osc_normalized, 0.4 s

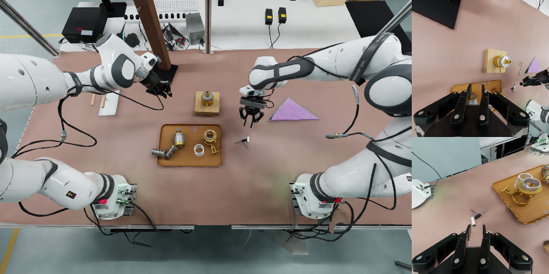R 339 -215 85, -62 13 -78, 35 93 -13, 32. L 446 221 226, 1 -40 -91, 1 -91 40, 28. Camera -53 17 935, 35 1 -94, -1 -100 -1

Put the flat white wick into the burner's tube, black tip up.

[-0.076, -0.009, -0.059, 0.094, 0.019, 0.151, 0.29, 0.000, 0.000, 0.000, 0.000, 0.000, 0.000, 0.36]
